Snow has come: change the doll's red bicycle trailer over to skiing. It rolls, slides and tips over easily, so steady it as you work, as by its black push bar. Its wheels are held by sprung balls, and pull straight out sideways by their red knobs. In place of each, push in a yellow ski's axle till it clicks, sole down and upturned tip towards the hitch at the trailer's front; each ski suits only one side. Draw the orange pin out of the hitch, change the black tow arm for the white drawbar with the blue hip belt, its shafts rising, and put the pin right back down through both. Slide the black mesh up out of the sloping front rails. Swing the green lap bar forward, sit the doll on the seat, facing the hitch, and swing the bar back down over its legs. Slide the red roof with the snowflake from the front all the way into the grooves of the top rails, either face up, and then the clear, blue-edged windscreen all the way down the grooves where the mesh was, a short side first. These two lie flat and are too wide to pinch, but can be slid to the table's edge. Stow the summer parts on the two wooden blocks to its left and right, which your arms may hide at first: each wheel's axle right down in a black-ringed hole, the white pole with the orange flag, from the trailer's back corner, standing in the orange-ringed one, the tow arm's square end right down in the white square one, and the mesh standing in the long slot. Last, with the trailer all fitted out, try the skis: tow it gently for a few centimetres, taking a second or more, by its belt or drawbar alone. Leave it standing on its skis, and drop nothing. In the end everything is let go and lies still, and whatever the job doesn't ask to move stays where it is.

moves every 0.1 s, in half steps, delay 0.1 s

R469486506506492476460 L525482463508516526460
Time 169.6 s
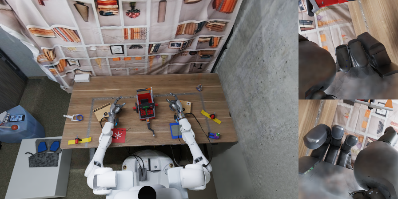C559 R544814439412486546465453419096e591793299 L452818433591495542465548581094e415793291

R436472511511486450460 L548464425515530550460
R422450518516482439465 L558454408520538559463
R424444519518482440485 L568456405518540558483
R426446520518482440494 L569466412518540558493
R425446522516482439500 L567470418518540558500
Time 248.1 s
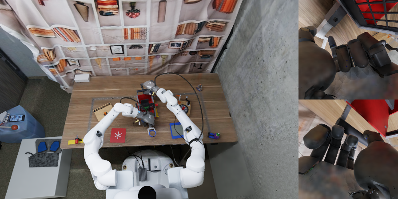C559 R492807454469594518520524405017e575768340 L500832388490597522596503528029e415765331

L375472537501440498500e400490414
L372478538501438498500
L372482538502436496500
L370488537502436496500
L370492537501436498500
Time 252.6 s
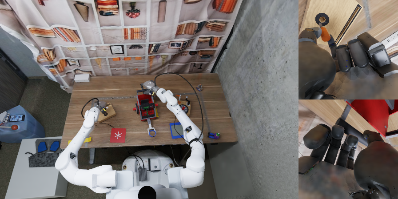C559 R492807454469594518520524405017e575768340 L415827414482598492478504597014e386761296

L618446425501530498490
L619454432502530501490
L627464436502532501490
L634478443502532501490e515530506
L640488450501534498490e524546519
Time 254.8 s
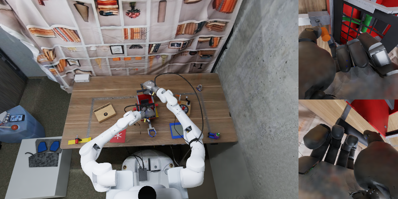C559 R492807454469594518520524405017e575768340 L505828397483598510553500585014e411777317

L503528493
L500518496
L499508497
hold
hold
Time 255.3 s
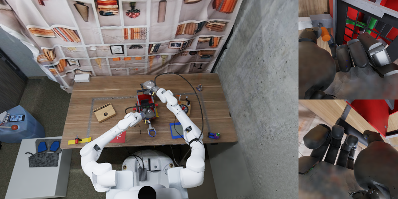C559 R492807454469594518520524405017e575768340 L505831396482598510553501585014e411778316

hold
L498514499
L498524499
L498532499499502502490
L501532498
L500520500
L500508500
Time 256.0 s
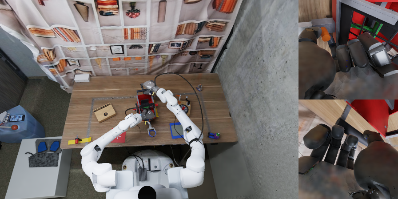C559 R492807454469594518520524405017e575768340 L505837396482598510554501584014e412779316

hold
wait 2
L498502499500500500533
L498502499500500500533
L498502499500500500524
L501500498500500500505
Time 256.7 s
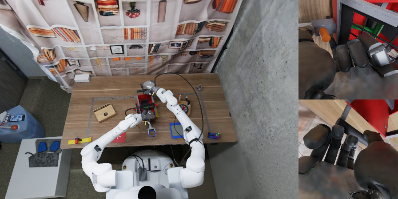C559 R492807454469594518520524405017e575768340 L505837396482598510553501585038e412779316

hold
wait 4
L502468490
L507436479500496500500
L481432470503472488500
L451448459505450478500
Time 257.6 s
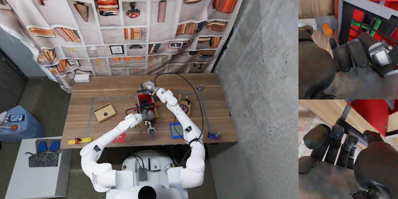C559 R492807454469594518520524405017e575768340 L505830394482598509550501587041e411779313

L429478458505440474500
L437484465508440471500
L438486497513440466500
L445490515515442465500
L442496538520444465500
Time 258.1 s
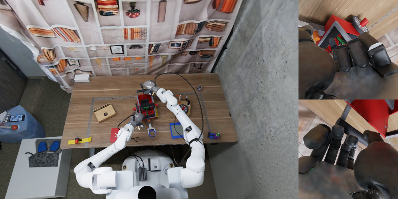C559 R492807454469594518520524405017e575768340 L489824390501599515499485599041e405787290

L449500547523448462500
L438516567527454464500
L431528581529462465500
L433546602521500483500
L440556616513534501500
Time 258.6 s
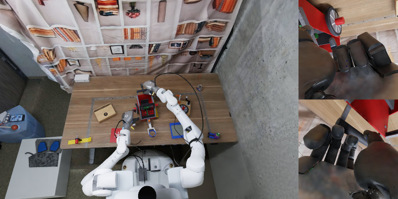C559 R492807454469594518520524405017e575768340 L478828408526588539460473588041e413795279

L438536606509536510500
L448518582507526510500
L480508539502514505500
L489506515
hold
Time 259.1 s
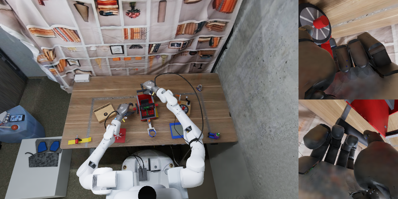C559 R492807454469594518520524405017e575768340 L469833424529588538480467592041e408789290

hold
hold
hold
L505514509
L511530514
L518544519
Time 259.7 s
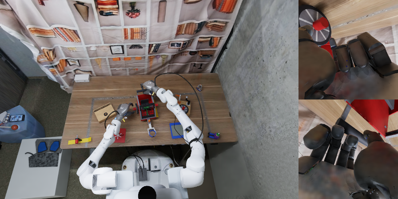C559 R492807454469594518520524405017e575768340 L469835425528588538480467592041e409789291

L522548520
L513532515
L507512505
hold
L502496501
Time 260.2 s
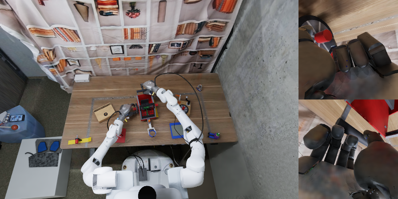C559 R492807454469594518520524405017e575768340 L472842427529588537481467593041e413791295

hold
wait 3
L502498501502500501460
L502498501502500501460
L500500500500500500483
L502500501500500500483
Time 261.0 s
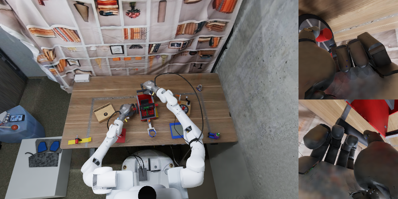C559 R492807454469594518520524405017e575768340 L472842428528588538481467592020e413791295

L502500501500500500483
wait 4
L495500498
L486500496
L480500496
L476498496
L456498491
L434496486
L417460485497502521490
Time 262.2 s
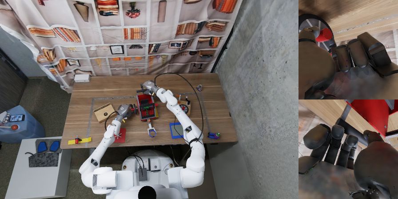C559 R492807454469594517520524405017e575768340 L466842426529588537481467592020e409789294

L416424487497504540490
L423392492498506554490
L430388491498506558490
L432414492497508562490
L432440492496510564490
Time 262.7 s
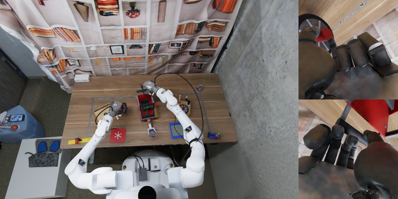C559 R492807454469594517520524405017e575768340 L445825422491594532498467595020e394776291

L421472487494508563490
L412486481492508562490
L394502477492508562490
L381510478493508560490
L403520481491506560490
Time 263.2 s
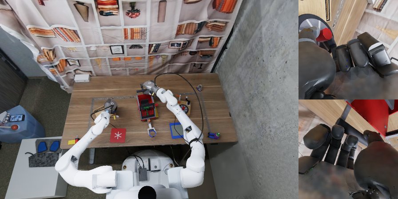C559 R492807454469594517520524405017e575768340 L422820419444577530521478595020e386763294

L430524485490506563490
L474526491490508563490
L494530493490508561490
L509522495494506534490
L507514494496502509490
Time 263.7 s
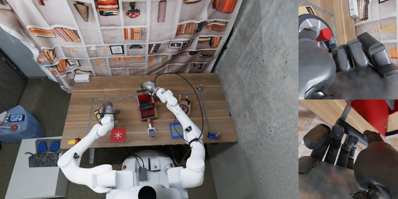C559 R492807454469594517520524405017e575768340 L410825416414540531533499594020e388763299

L496500500
L495498502
L496498500
hold
hold
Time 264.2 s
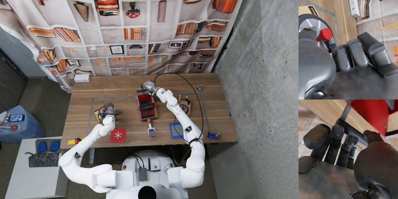C559 R492807454469594517520524405017e575768340 L410826416413538531533500594020e389765299

L500510500
L500520500500502500490
L501530498
L500532496
L499520497
L501510498
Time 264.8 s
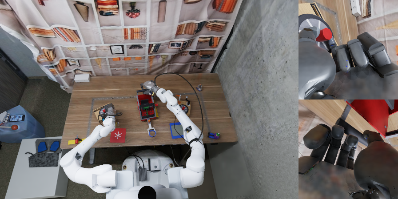C559 R492807454469594517520524405017e575768340 L410830416413538531534500594020e390766299

hold
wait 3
L500524500
L500548500
L499542497
L498520495
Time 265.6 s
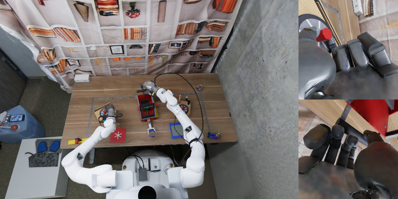C559 R492807454469594517520524405017e575768340 L410835417413538532534500594020e391768299

L499504497
hold
L499502497500500500527
L498502499500500500527
L498502499499500502520
hold
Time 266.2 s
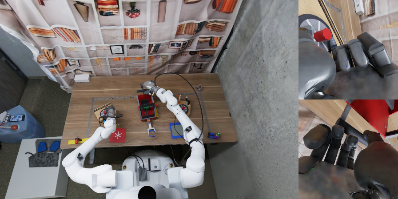C559 R492807454469594517520524405017e575768340 L410837416413538532534500594038e392769299

hold
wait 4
L529486489502498495500
L558470477506496492500
L546466479521488472500
L512470483535478456500
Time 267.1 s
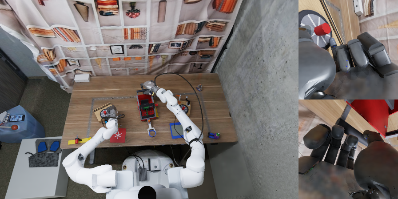C559 R492807454469594517520524405017e575768340 L416833414414541530531495595040e392770298

L473478482539470452500
L467486481537468451500
L462492472537468451500
L460494467537466451500
L457502453535464450500
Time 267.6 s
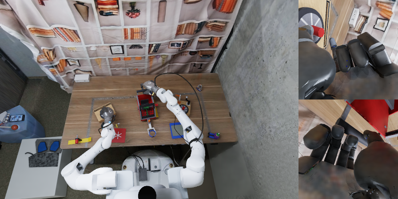C559 R492807454469594517520524405017e575768340 L411828410430565528496457590040e392775285

L455504443533462449500
L449508432533462451500
L445508426532460453500
L435510415532458453500
L427510409531456455500e563544386
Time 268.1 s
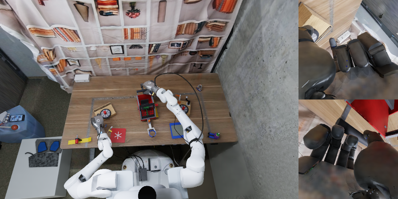C559 R492807454469594517520524405017e575768340 L400830395454583531446447565040e398783268

L414508399530454456500e583542375
L403510392530452456500
L394502388530450461500
L395496386531448465500
L396492384529446469500
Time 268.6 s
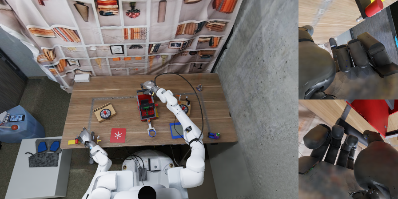C559 R492807454469594517520524405017e575768340 L381834371475588540410464524040e418791243

L398492383526448470500
L421490411520460480500
L440488437514472489500
L473490473507488494500
L488492488
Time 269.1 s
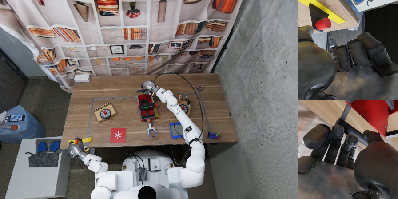C559 R492807454469594517520524405017e575768340 L363834350479586547402482487040e436793233

L496494498
L497498497
L497498497
L496498498
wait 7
L495516511
L492532523
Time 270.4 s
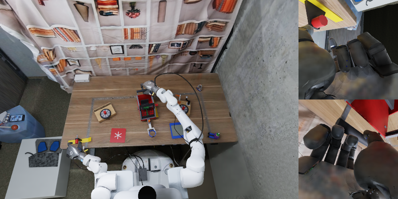C559 R492807454469594517520524405017e575768340 L362834349478585547402482486040e436794234

L491544531
L492546534
L497530521
L500512509
hold
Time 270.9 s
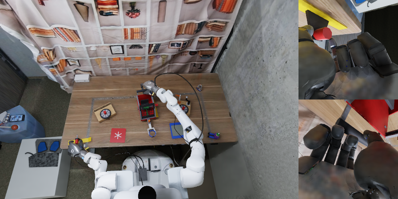C559 R492807454469594517520524405017e575768340 L360842355478586547402482486040e436796240

hold
hold
L502500501500502500460
L502500501500502500460
L500500500500500500484
L500500500500500500484
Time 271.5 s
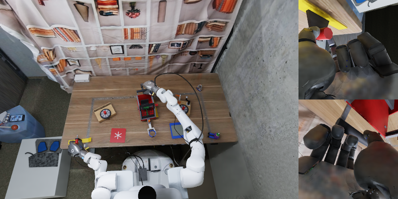C559 R492807454469594517520524405017e575768340 L360842355478585547402482487019e435796239

L501502498500500500484
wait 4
L522462505500508500490
L541424511500518500490
L575404524502532501490
L600410531502542501490
L619430537500548500490
L620436540501548503490
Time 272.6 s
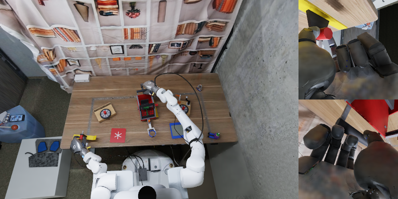C559 R492807454469594517520524405017e575768340 L376826360490586551402483510019e428789230

L623452548500550500490
L624466555500550500490
L620480564500550500490
L618488569500548500490
L611496580501546503490
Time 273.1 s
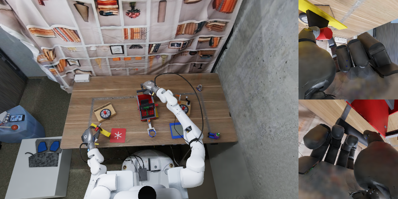C559 R492807454469594517520524405017e575768340 L406817373513586550415483550019e416783229

L606500586501546503490
L604512592500544500490e447512595
L599516594500542500490
L594530594499540502490
L591542595501538503490
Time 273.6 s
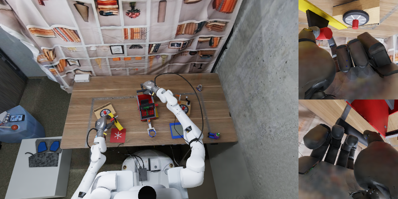C559 R492807454469594517520524405017e575768340 L433819394531585542440483578019e405785250

L585558594500536500490
L582566593498536499490
L576570595499534502490
L576572595499532502490
L560556572500524500490
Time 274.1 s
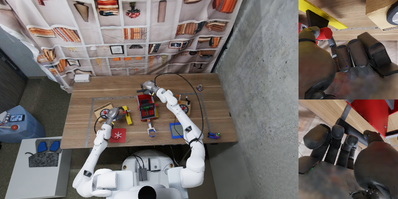C559 R492807454469594517520524405017e575768340 L454833417542585531467483593019e405789278

L539540550500516500490
L515520526499508502490
L506506511
hold
hold
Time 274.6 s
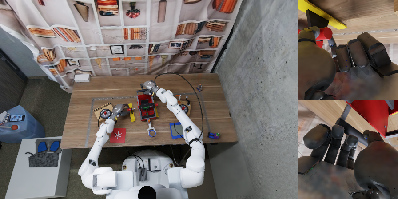C559 R492807454469594517520524405017e575768340 L461840425545586526477483596019e410790293

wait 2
L514502504
L526506505
L533506506
L528502506
L514498504
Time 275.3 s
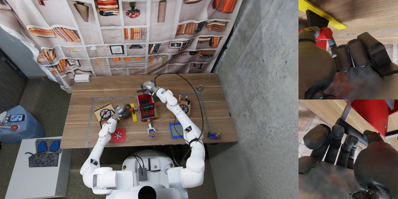C559 R492807454469594517520524405017e575768340 L465841426545586526477483596019e412791294

L505498502
hold
hold
L510500502
L522500505
L530500507
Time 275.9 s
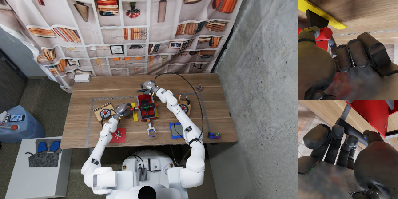C559 R492807454469594517520524405017e575768340 L467841427544586526477483596019e413791295

L530500507
L528500506
L531500505
L513500499
L493500495
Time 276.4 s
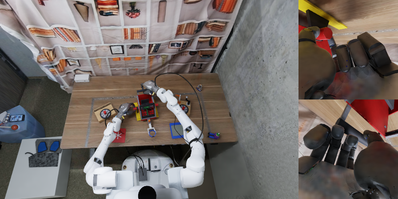C559 R493807455470594518519524405017e575768340 L473841428544586526476483596019e416792297

R496500498 L491500496
L495498498
L496498498
L496498498
hold
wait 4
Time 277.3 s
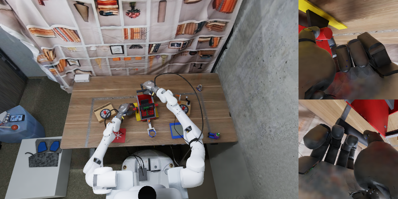C559 R492807454469594517520524405017e575768340 L472841428545586526477483596019e416792296

R502500501500500500530 L499500502500500500528
R502500501500500500530 L499500502500500500528
R502500501500500500521 L500500500500500500519
hold
hold
L498504499
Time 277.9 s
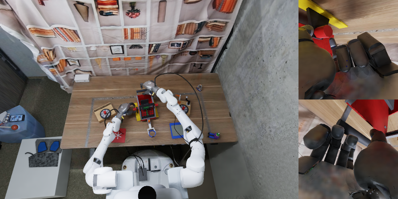C559 R492808454469594517520524405040e576768340 L473841428545585526477483596040e415792296

L498504499
L498504499
hold
R512468492 L484470491
R523436482 L471436481
R558438458496508498500 L484390486494500504500
R585460435493516497500 L508364492487502505500
R605488415489520495500 L531340498488504503500
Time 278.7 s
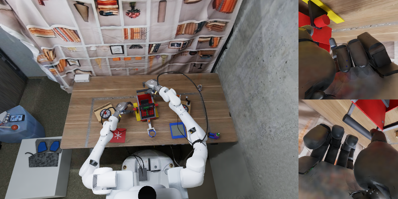C559 R500798449471594516517522404040e583769337 L469829424543588521477489597040e411790294

R606496409491520496500 L533334504487502505500
R608498408492520494500 L558358502472504509500
R608500408490520493500 L581380499458506512500
R613504412488518493500 L614440495445510515500
R615508417489518491500 L626492497439510519500
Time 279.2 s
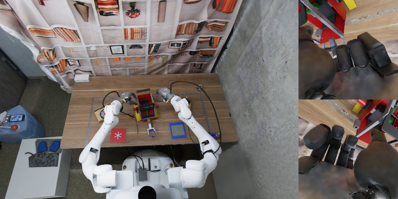C559 R526796428479597512501513401040e603773319 L480799423536593493479516597040e412779314

R622518427488516488500 L603524495449508517500
R621526429485512485500e570454430 L572522499464506513500e557422584
R627532436484510482500e567444433 L530514502482502507500e520446544
R630532439485510480500 L506504507497500507500
R629534441483508479500
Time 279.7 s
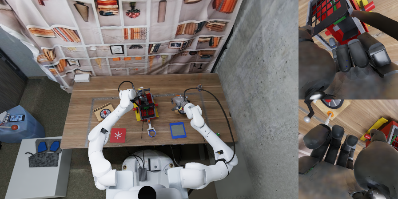C559 R555801411491600503490502400040e619764302 L499802422526588461481544588040e425763338

R629536441483506479500
R633534447484504478500
R637536453483502475500e517474451 Le487482505
R638534456483500473500e509494460 Le484480506
R635536457483502475500 L496500500
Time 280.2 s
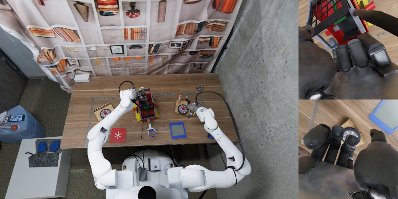C559 R590810397513598487488489401040e627752289 L499802422525589461480544588040e424761338

R631538451483500473500
R631540446483496469500
R620548435482492461500e501504468
R615554428481488454500e499512467 Le492488503
R599562419480484452500 Le489486504
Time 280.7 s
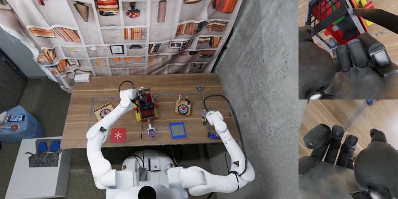C559 R618818386540589477488481403040e629751281 L499802422525589461481544588040e423759339

R594566415481482450500
R566554429484486462500
R541542446486490476500
R520520474494496489500e498514486
R505508489e497516492
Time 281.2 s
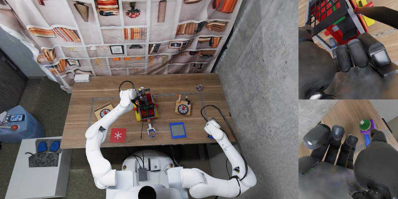C559 R636829371568568474491472404040e629751275 L499802422525589461481544588040e422758339

R497502497
hold
hold
hold
L500500500500500500487
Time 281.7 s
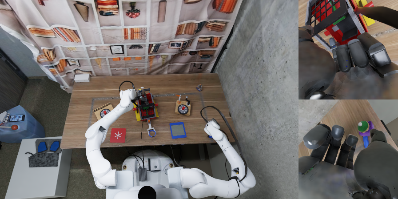C559 R636830370569568474491472404040e628753274 L499802422525589461481544588040e422758339

L500500500500500500487
L500500500500500500495
hold
hold
hold
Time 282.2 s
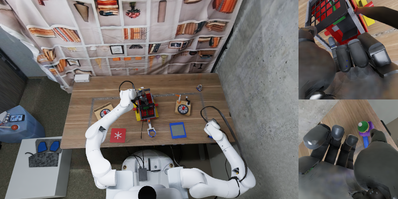C559 R636830370569568474491472404040e628753274 L499802422525589461481544588030e422758339

hold
L503506497
L505514493499500497500
L510532487
L513548480
L509534484
L507514490
